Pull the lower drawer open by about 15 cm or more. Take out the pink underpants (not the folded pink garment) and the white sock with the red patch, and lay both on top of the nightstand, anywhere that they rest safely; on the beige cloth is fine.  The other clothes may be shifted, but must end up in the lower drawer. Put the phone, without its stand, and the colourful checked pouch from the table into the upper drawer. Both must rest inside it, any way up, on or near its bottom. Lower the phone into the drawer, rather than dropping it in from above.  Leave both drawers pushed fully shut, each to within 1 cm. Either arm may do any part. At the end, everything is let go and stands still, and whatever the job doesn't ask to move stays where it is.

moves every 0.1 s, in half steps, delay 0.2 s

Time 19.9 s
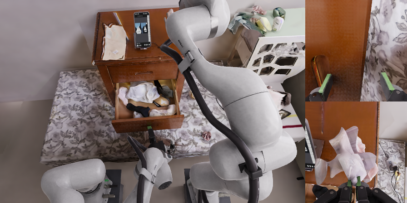C561 R531639430488585552598502521010e568629288 L497763344479541589512591461091e450670209

R486496667502498498490 L478410444468506500500
R479518649 L464394467454506497493
R473536630 L451396485442506498493
R465558598 L446408496436508499492e344380601
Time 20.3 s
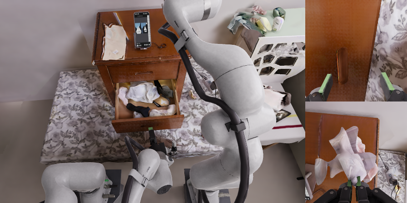C561 R528641452486583554598502522010e566636309 L497746338485551585513586451086e433658213

R461570571 L448416502434508499500e357406598
R473564540 L451426515436512499495
R484550523 L454430523438514500500
R497530510500504496490 L455444539442516500490
